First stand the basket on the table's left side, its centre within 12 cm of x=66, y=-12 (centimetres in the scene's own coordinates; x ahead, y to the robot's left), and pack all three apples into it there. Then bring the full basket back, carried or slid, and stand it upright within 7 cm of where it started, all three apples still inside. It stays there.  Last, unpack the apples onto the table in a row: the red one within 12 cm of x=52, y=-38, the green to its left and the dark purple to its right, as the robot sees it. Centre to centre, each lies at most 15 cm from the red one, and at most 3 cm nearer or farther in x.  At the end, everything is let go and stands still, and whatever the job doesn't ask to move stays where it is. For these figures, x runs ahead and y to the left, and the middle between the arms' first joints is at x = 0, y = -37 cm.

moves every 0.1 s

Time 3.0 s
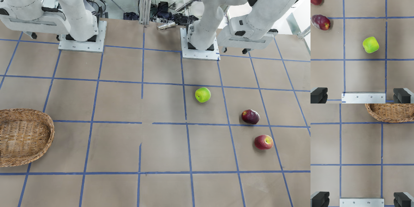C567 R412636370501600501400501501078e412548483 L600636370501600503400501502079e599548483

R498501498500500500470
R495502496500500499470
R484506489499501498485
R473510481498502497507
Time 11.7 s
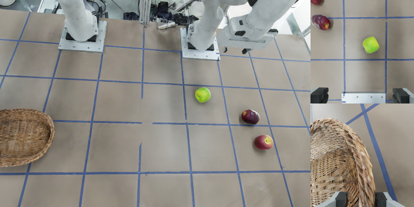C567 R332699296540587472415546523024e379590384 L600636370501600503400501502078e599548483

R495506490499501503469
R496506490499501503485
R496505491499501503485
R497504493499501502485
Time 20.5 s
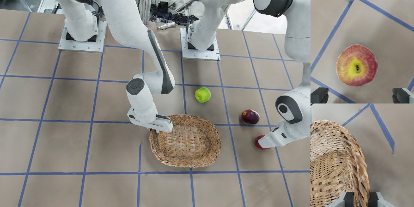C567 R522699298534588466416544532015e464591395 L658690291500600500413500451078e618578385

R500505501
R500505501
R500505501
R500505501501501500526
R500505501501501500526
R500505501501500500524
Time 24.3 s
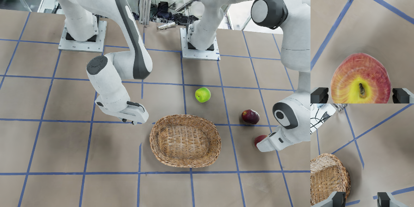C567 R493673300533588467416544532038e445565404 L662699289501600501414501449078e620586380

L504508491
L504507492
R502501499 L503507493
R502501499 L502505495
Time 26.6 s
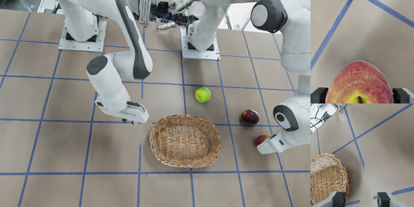C567 R493673300533588467416544532038e445565403 L663701286500600500413500450078e621588379

hold
hold
hold
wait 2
L501500499500500499495
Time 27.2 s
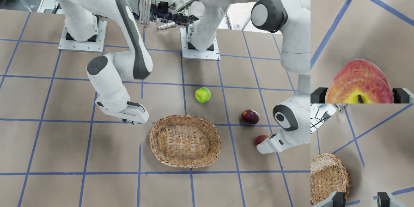C567 R493673300533588467416544532038e445565403 L663701287500600500413500450078e621588379

L501500499500500499495
L501500499500500499493
L501500500500500499493
L502500500500500499495
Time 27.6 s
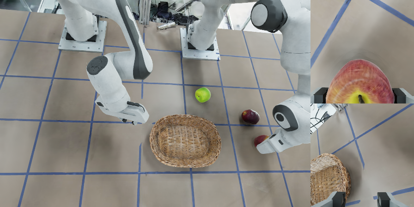C567 R493673300533588467416544532038e445565403 L663701287500600500413500450071e621588379

L502500500500500499493
L502500500500500499495
L502500500500500499495
L501499500500500500506
L501499499
L501485499
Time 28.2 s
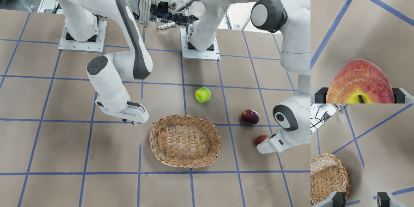C567 R493673300533588467416544532038e445565403 L663701287500600500413500450070e621587380

L500471499
L495449500
L488433502
L474436505502499500500
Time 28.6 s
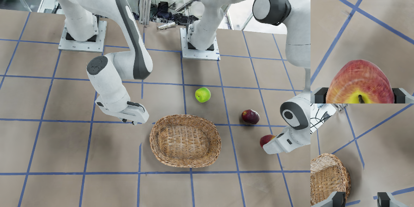C567 R493673300533588467416544532038e445565403 L662688284500600498413499451070e619582382

L463445507502497500500
L455465509502490500500
L451481510503485500500
L451493510503483500500
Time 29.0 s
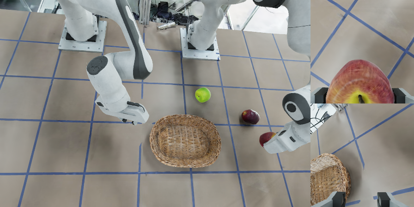C567 R493673300533588467416544532038e445565403 L649676285500600498417498444070e613573387

L452498509503484500500
L453500508502485499500
L454499506501486499500
L454498505500486499500
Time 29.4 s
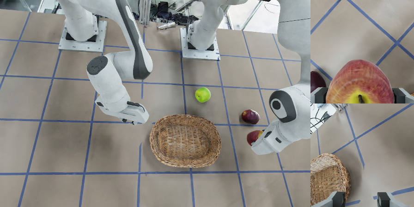C567 R493673300533588467416544532038e445565403 L634676286499600501425500433070e606570388

L454497503500487499500
L454497503499487499500
L454497502499487499500
L454498502499486499500
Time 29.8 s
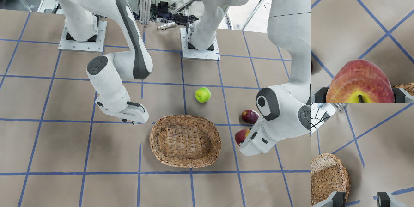C567 R493673300533588467416544532038e445565403 L619675287499600501433500425070e601568390

L455498502499486499500
L455498502499486499500
L455498501499486499500
L454498501499486499500
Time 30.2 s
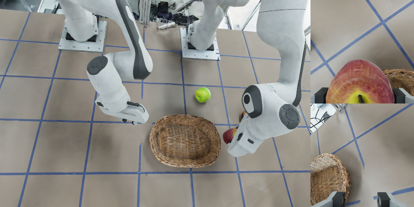C567 R493673300533588467416544532038e445565403 L604675287500600501443501418070e595566391

L454498500499486499500
L454498500499487499500
L454498500499487499500
L454498500499487499500
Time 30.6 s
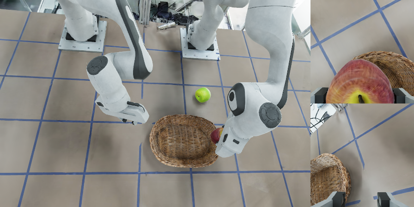C567 R493673300533588467416544532038e445565403 L589675288500600501453501412070e589566392

L454498500499486500500
L454498499499486500500
L454498498499486500500
L454498497499486500500
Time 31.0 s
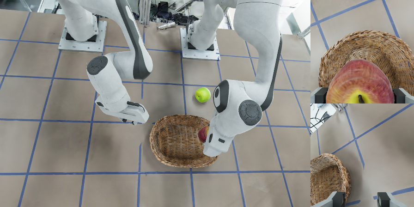C567 R493673300533588467416544532038e445565403 L575675289500600501464501407070e584566393

L453498495499486500500
L452498493499486500500
L452498492499486500500
L451500491500486500500
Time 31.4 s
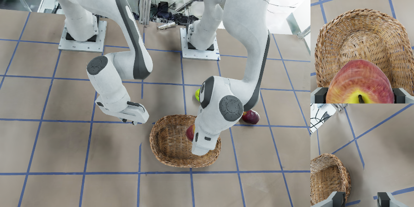C567 R493673300533588467416544532038e445565403 L560673290500600500475500403070e579566394

L451503491500485500500
L455508490501483500500
L458512490502481500500
L464517490502486499500
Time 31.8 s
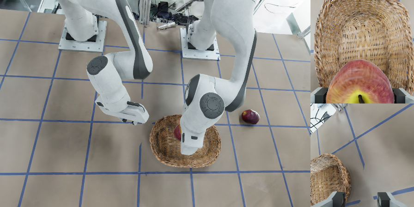C567 R493673300533588467416544532038e445565403 L547673291500600499489499401070e574568395

L469520490502491499500
L476522490501494499500
L481523489501496500500
L485523489501497500500
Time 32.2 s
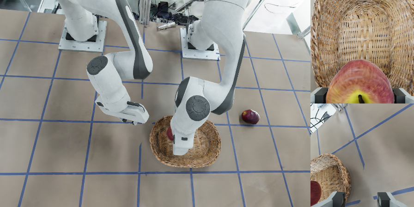C567 R493673300533588467416544532038e445565403 L541678291501600500493500400070e571572393

L487523489
L488523489
L488524489
L489525489499497501500
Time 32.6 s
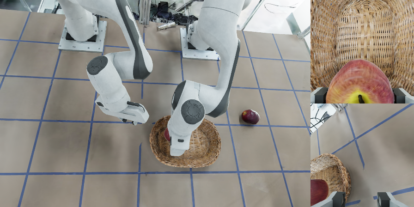C567 R493673300533588467416544532038e445565403 L539683291502600501493501400070e569575391

L490526489499497501500
L491525489499497501500
L491523489
L491520489
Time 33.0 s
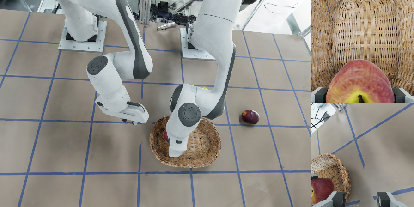C567 R493673300533588467416544532038e445565403 L539689291502600501494501400070e568578389

L491518490
L491516490
L491516490
L491516490499498502500
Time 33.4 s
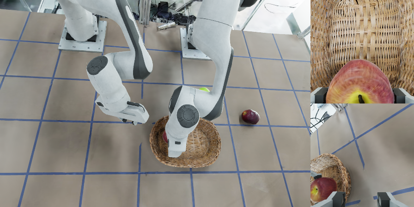C567 R493673300533588467416544532038e445565403 L539692291502600501494501400070e567580388

L491517491499498502500
L491515491499498502500
L492512491499498502500
L492509491500498502500
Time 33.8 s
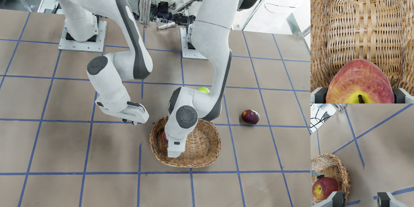C567 R493673300533588467416544532038e445565403 L539694291502600501494501400070e567581388

L492508491500498502500
L492507491500498502500
L492507491500498502500
L493507492
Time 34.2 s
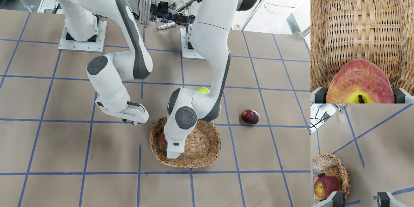C567 R493673300533588467416544532038e445565403 L538694290502600500494500400070e567582387

L496506494
L499503497
hold
L501498500
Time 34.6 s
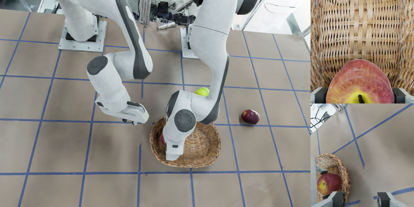C567 R493673300533588467416544532038e445565403 L537696288501600500496500400070e567584386

L501498502
L500499502
L500499503
L500499503
L500499502
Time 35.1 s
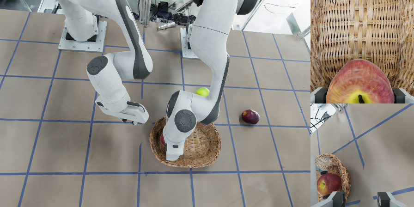C567 R493673300533588467416544532038e445565403 L537696288500600500496500400070e567584386

L501498502
L500498502
L500498501
L500498501
L500498501
L500498501
L500498501
L500498501
L500498501
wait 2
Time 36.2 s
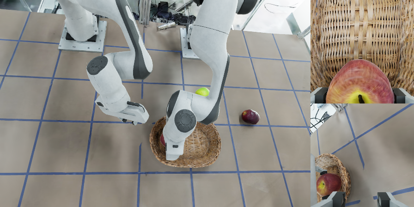C567 R493673300533588467416544532038e445565403 L537695288500600501496501400070e567584386

hold
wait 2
L502501501500500500514
L501501501500500500509
L501501501500500500507
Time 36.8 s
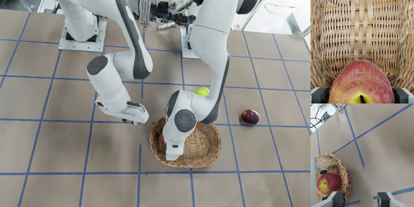C567 R493673300533588467416544532038e445565403 L537695288500600501496501400076e567584386

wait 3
L501500501
hold
L502486500
L502474500
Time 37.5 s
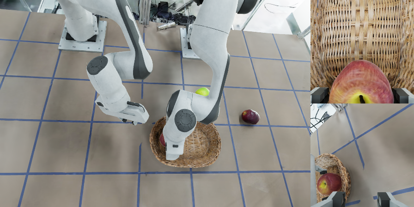C567 R493673300533588467416544532038e445565403 L537695288500600501496501400076e567583387

L513462504
L524455509
L537465514500503499500
L545477518500506499500
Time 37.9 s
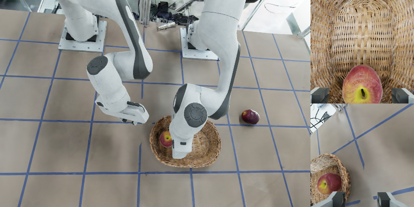C567 R493673300533588467416544532038e445565403 L543684289500600500497500400076e570576390

L550491520500508499500
L551499520500508500500
L550503518499508500500
L548503517498508500500
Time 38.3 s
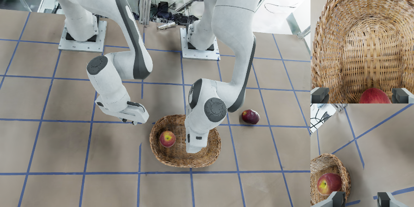C567 R493673300533588467416544532038e445565404 L558683295500600502492502400076e576569393

L546502516498508500500
L546501515497508500500
L546500515497508500500
L546500514497508500500
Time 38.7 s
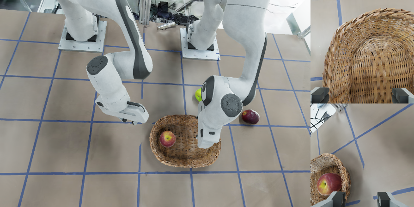C567 R493673300533588467416544532038e445565404 L572684300500600503487503401076e581565395

L547500514497508500500
L547500513497508500500
L547500513497508500500
L546500513497508500500
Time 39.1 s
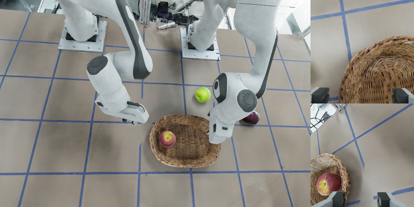C567 R493673300533588467416544532038e445565404 L586685305500600503482503402076e587562397

L546499513497508500500
L546499512497508500500
L546499512497508500500
L546500511497508500500
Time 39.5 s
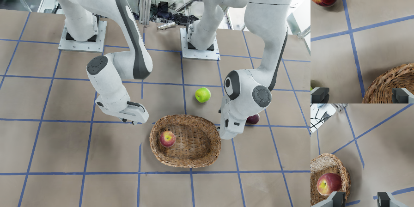C567 R493673300533588467416544532038e445565404 L600685309500600503478503403076e592560398

L546500511497508499500
L546500511497508499500
L546500511497508499500
L546500511497508500500
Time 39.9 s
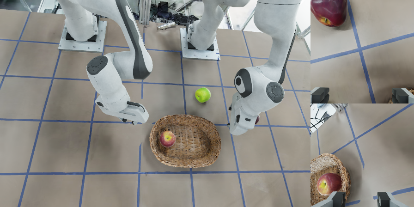C567 R493673300533588467416544532038e445565404 L614686314500600503473502404076e597558400

L544500509497508500500
L541500508497507500500
L536500506497507500500
L532500505497506499500
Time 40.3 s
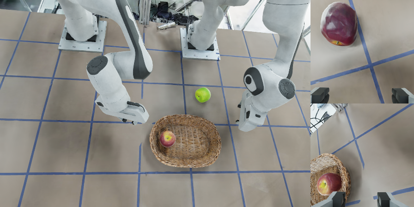C567 R493673300533588467416544532038e445565404 L626687318500600503468502405076e601558400

L527500503497506499500
L524500501497505499500
L521499500497505500500
L521499500497505500500
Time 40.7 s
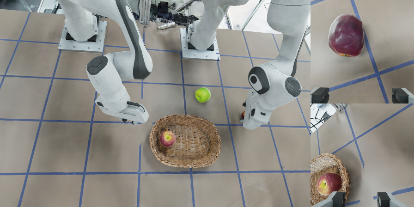C567 R493673300533588467416544532038e445565404 L633687320500600503466503406076e604558401

L521499500497505500500
L521500500497504500500
L521500500497504500500
L521500500497504499500
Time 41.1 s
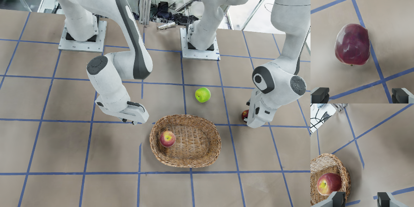C567 R493673300533588467416544532038e445565404 L639687322500600503464502407076e606558401

L520500499497504499500
L518500499497504499500
L516500498497504499500
L514500497497504499500
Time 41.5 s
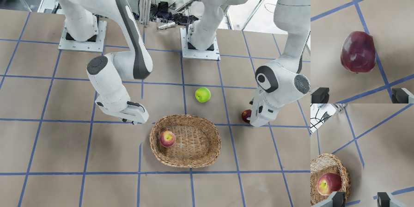C567 R493673300533588467416544532038e445565404 L643688324500600503462502407076e607558401

L514500497497503500500
L514500497497503500500
L514501497497503500500
L514501497497503499500
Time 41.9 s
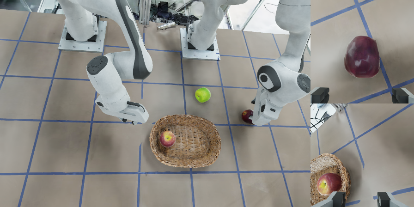C567 R493673300533588467416544532038e445565404 L646688325500600502462502408076e609558401

L510501495497503499500
L507501494497503499500
L505501494498503499500
L505501494498503499500
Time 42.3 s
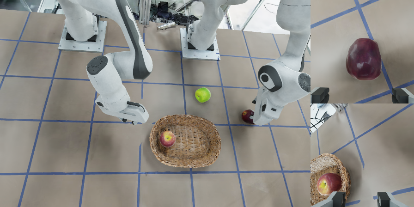C567 R493673300533588467416544532038e445565404 L647687325500600502461502408076e609558401

L505501494498503499500
L505501494498503499500
L505501494498502499500
L504501495
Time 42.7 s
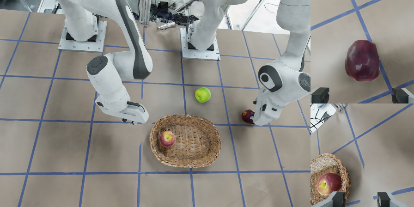C567 R493673300533588467416544532038e445565404 L647687324500600501459501409076e609558401

L503502496
L502502497
L501502497
L501502497
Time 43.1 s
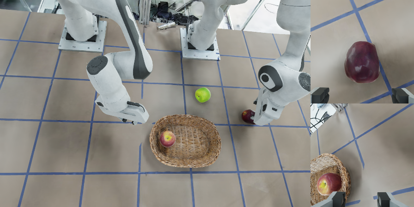C567 R493673300533588467416544532038e445565404 L648687324500600500459500409076e609558401

L501502497
L501501497
L500501498
hold
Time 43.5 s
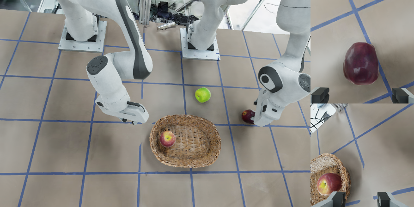C567 R493673300533588467416544532038e445565404 L648688323501600500459500409076e609558401

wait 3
L499500500
L499502500
L500508499
L501514498
L501519498
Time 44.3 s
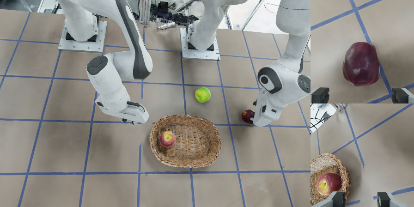C567 R493673300533588467416544532038e445565404 L648690323501600501459501409076e609559399

L500522498
L499523498
L499522497
L501521497
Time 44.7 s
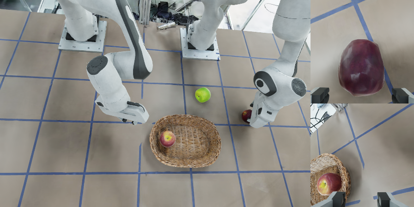C567 R493673300533588467416544532038e445565404 L648696323501600501459501409076e610563396

L502520496
L504517496
L505515496
L506511496
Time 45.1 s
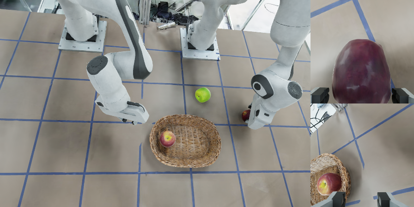C567 R493673300533588467416544532038e445565404 L649701323501600501459501409076e611566393

L507508496
L507505495
L507503495
L507502494
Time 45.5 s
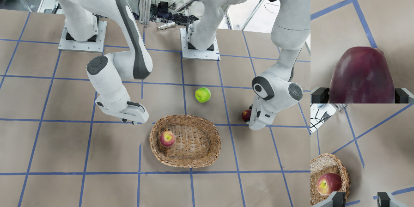C567 R493673300533588467416544532038e445565404 L652702322501600501459501409076e612567391

L507502494
L505502495
L502502497
L500501498
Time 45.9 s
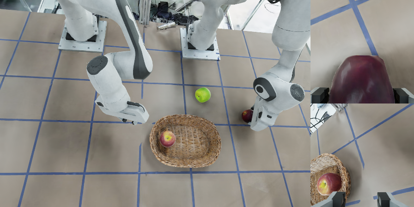C567 R493673300533588467416544532038e445565404 L654703322502600500459501409076e613568391

L498501499
L498500499
L498500499
hold
hold
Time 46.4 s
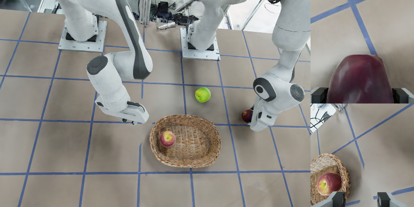C567 R493673300533588467416544532038e445565404 L653703321501600500459501409076e614568391

hold
hold
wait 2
L500500500500500501495
L500500500500500501495
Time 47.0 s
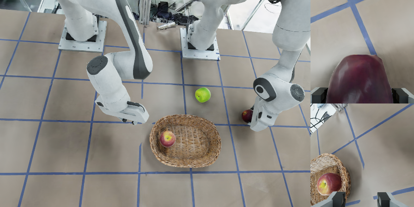C567 R493673300533588467416544532038e445565404 L653703321500600500459500409074e614568391

L500500500500500500493
L500500500500500500493
L500500500500500500495
L500500500500500500493
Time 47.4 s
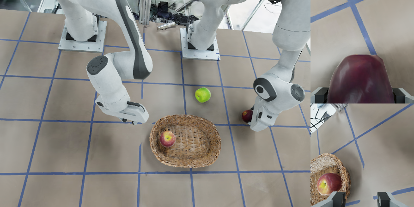C567 R493673300533588467416544532038e445565404 L653703321500600500459500409070e614568391

L500500500500500500495
L500500500500500500495
L500492500500500500506
L500484500
L498462500
